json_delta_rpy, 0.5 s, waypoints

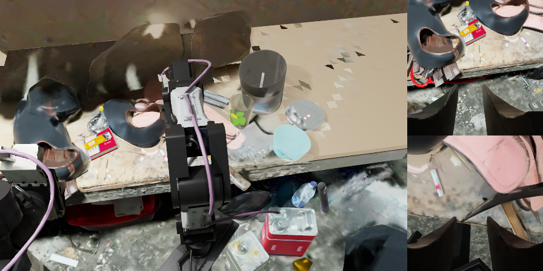R 192 -426 88, 31 -22 -92, -57 -82 0, 36. L 261 -96 239, 56 -76 -33, -80 -59 0, 30. Camera -182 10 854, 35 -50 -80, -81 -58 1

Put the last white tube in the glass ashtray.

{"right": {"position": {"x": 44.9, "y": 37.0, "z": -28.0}, "rotation": {"roll": 0.6, "pitch": -0.2, "yaw": 10.5}}, "left": {"position": {"x": -0.8, "y": -0.7, "z": 0.3}, "rotation": {"roll": -0.1, "pitch": 0.1, "yaw": -0.1}}}
